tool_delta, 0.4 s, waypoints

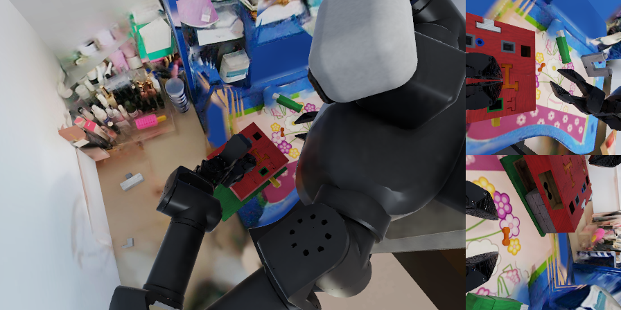R 230 964 450, -87 49 3, 4 0 100, 46. L 60 860 301, 55 70 46, 64 0 -77, 0. Camera 1000, 0 94 34, 100 0 0

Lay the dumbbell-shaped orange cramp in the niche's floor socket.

R498501542500500500501 L500500500
